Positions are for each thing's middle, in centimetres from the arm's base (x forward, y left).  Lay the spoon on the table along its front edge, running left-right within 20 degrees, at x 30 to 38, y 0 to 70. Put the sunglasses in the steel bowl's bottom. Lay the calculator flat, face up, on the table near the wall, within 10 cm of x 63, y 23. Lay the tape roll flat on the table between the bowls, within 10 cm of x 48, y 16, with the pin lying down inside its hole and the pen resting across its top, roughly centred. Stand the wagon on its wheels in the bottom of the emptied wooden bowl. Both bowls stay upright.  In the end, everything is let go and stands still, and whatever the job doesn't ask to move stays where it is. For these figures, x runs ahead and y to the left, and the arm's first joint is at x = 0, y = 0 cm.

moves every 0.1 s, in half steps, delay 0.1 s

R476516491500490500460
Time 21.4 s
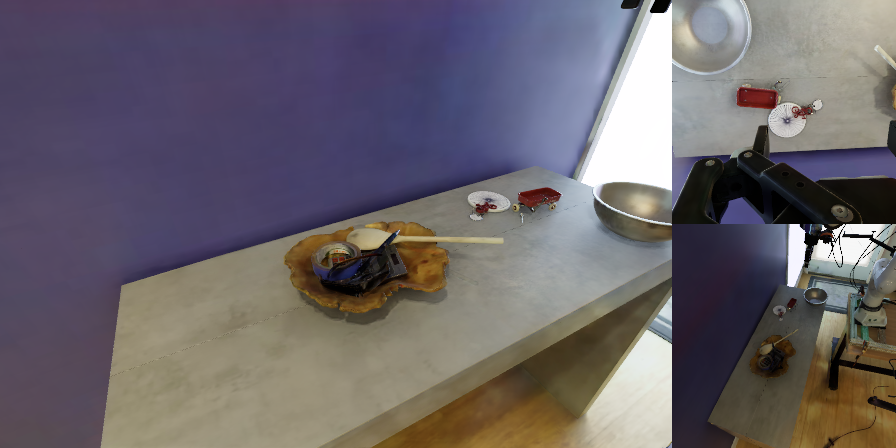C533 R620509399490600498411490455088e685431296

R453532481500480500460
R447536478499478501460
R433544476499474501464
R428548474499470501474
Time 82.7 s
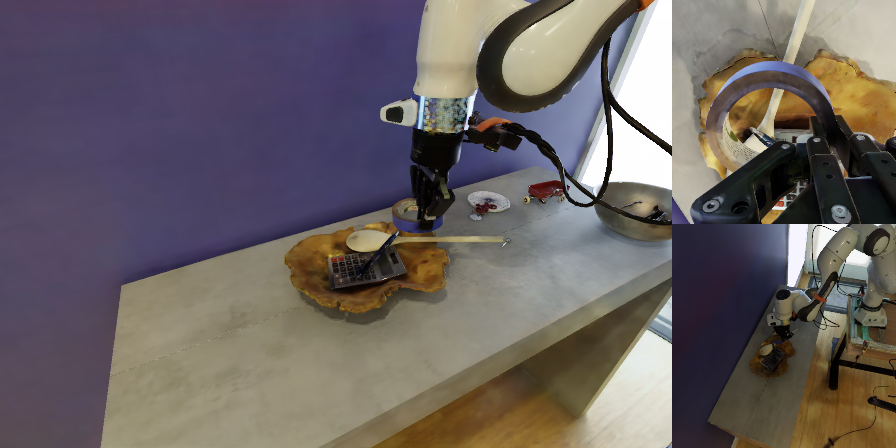C533 R538585371498600499514499401013e631453336

R582486511500498506490
R585484511500498506490
R592486512502498507490
R575486510502498507490
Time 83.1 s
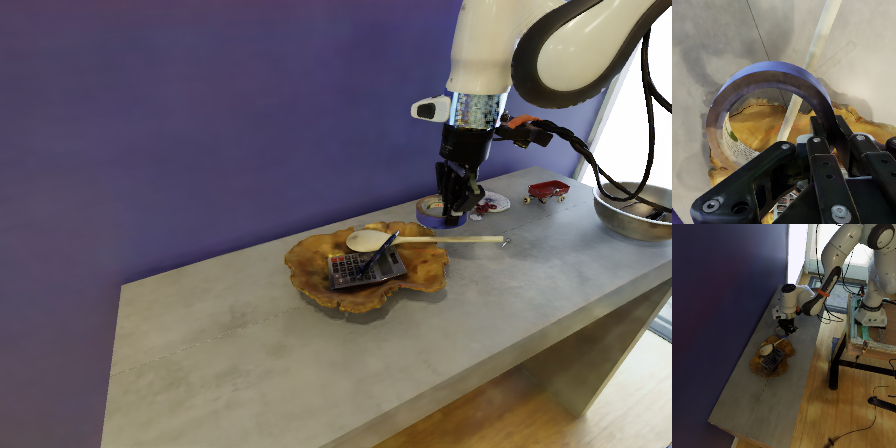C533 R550585373497600498514499401013e637448335

R580486511502498507490
R581484510502498507490
R590484515502496507490
R571484511502496504490
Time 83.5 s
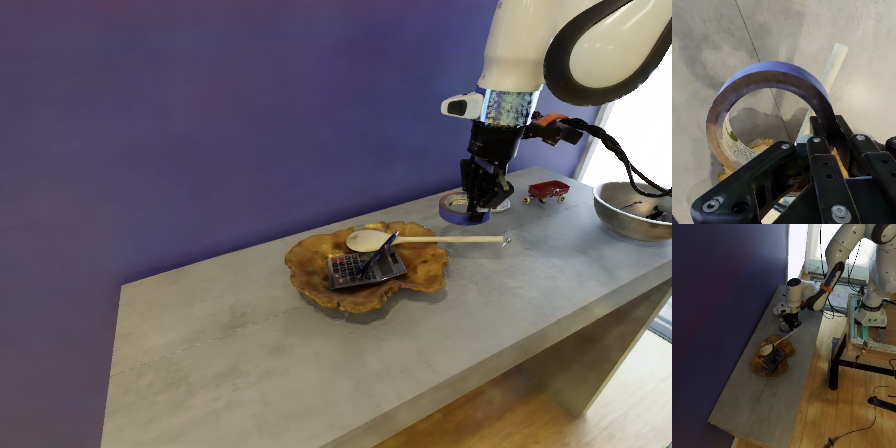C533 R562585376496600498514499401013e643444334

R575484513503498506490
R577484514503498506490
R587486515502498507490
R570486513503498506490
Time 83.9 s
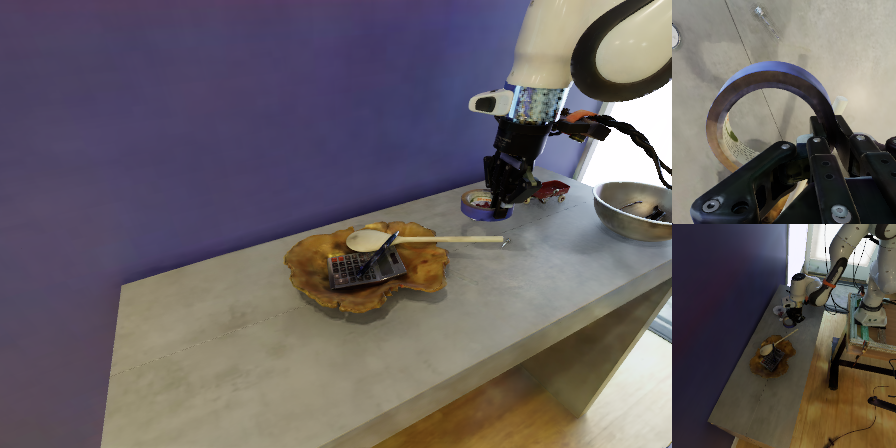C533 R574585378495600498514498401013e649441333

R567504513503498506490
R563520512503496506490
R567536513503496506490
R549558512503498506490
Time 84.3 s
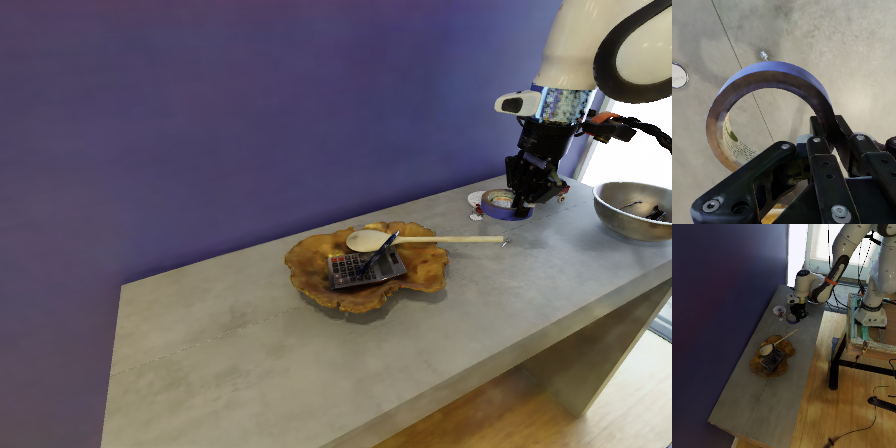C533 R585587380494600497514498401013e652440332

R529572510503498506490
R509580508
R496576507
R492568512
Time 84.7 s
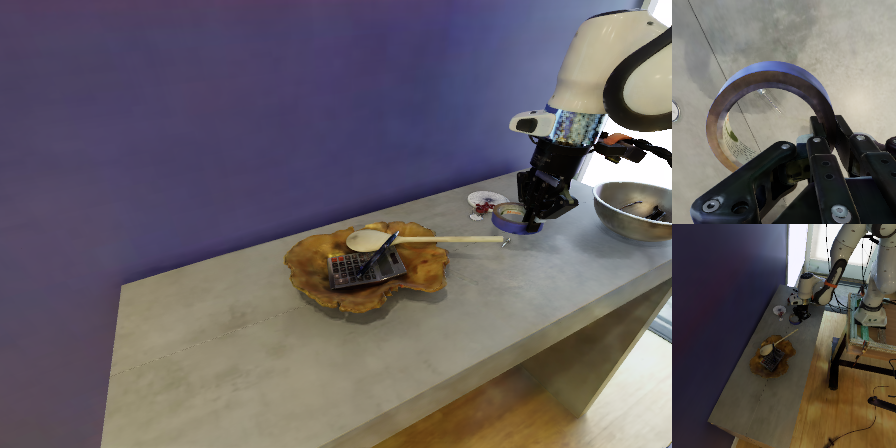C533 R591596380493600498514499401013e651442336

R489554515
R488542519
R484534520
R484528520
